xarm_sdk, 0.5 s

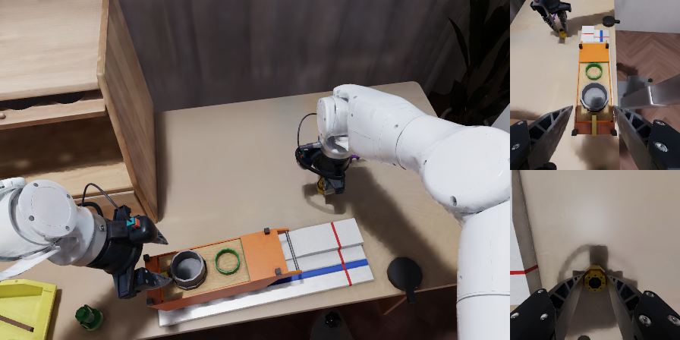R 534 -249 33, -1 1 -100, 100 3 -1, 38. L 335 118 176, 5 -49 -87, -100 -9 0, 62. Camera 88 -12 817, 54 -8 -84, -14 -99 0
right.set_servo_cartesian([534.4, -248.8, 33.3, -179.2, -0.5, 91.7])
right.set_gripper_position(371)
left.set_servo_cartesian([334.6, 118.4, 175.7, -179.7, -29.3, -85.3])
left.set_gripper_position(616)

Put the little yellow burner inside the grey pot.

right.set_servo_cartesian([514.3, -210.1, 79.2, -179.7, -0.2, 100.0])
right.set_gripper_position(0)
left.set_servo_cartesian([328.8, 144.1, 165.4, -179.4, -24.9, -87.0])
left.set_gripper_position(609)
